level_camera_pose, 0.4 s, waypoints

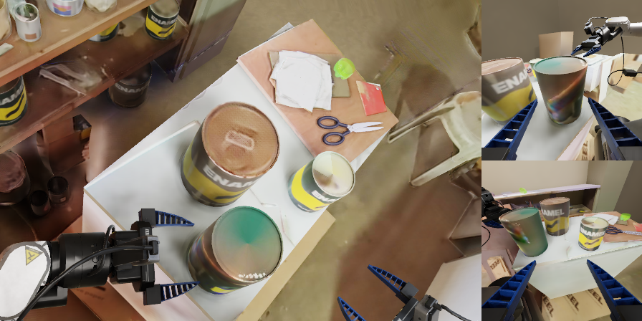R 515 801 102, -61 36 71, 78 9 62, 102. L 168 810 150, 97 18 14, 14 1 -99, 102. Camera 938, 29 88 38, 95 -31 0
R629700275439536571578509562102 L542703287597518514514501401102

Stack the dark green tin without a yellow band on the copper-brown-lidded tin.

R587703280413517546547500588102 L544703288598518514514500401102
